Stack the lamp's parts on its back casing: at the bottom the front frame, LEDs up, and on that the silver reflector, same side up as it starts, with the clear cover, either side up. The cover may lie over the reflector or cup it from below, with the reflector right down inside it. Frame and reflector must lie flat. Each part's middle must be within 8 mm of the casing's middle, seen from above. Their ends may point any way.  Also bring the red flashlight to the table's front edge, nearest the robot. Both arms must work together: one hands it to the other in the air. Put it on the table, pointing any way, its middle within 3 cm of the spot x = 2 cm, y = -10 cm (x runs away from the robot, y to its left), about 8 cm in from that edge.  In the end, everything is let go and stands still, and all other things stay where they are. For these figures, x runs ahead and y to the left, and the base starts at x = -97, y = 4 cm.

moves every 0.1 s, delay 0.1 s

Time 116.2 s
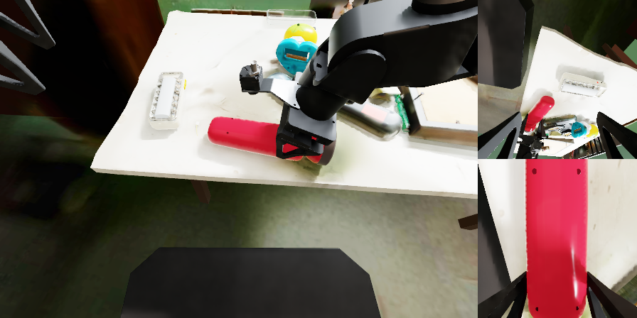C559 R517575305475597507524499597060e600496300 L441539306530595510470500595084e371491248

R501508499 L498501499
R502508498 L498501499
R502507498 L498501499
R502507498
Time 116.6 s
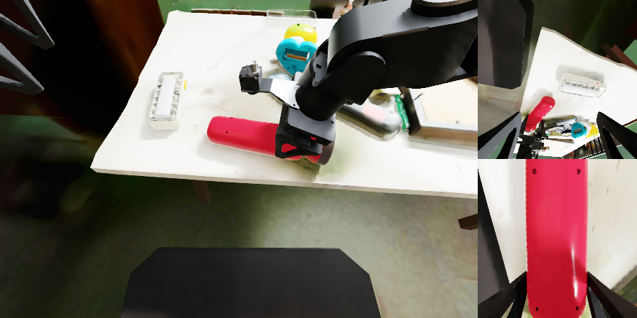C559 R517575305475597507524499597060e600496301 L441539306530595509470500595084e371491248

R502507498
R502507498
R502506498
R502506497
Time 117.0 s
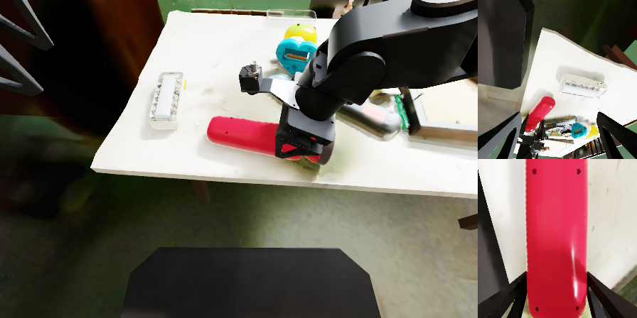C559 R517575305475596507524499597060e600496301 L441539306530595509470500595084e371491248

R502506498
R502506497
R502506498
R502506497
R501506497
R502506497
R502506497499501499523
R502506497499501499523
R502506497498500499520
hold
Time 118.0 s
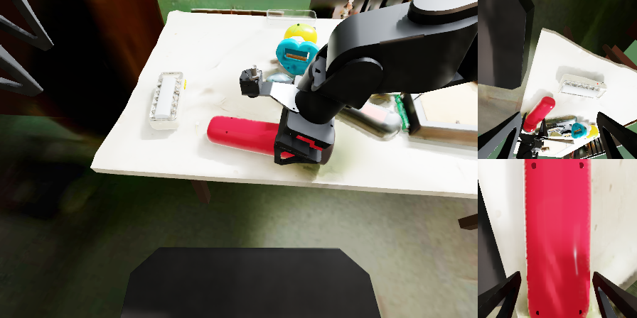C559 R517577304475597506525500597081e600497301 L441539306530595509470500595084e371491248

hold
R500499502
R500499502
R501495501
R503491501
R506474500
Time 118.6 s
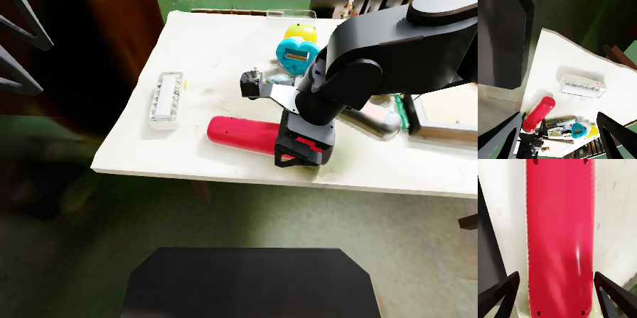C559 R518577304476597506525501597081e601495300 L441539306530595509470500595084e371491248

R509460500
R511450503503500502500
R512450499502499502500e527483473
R519466509502500501500e528495476
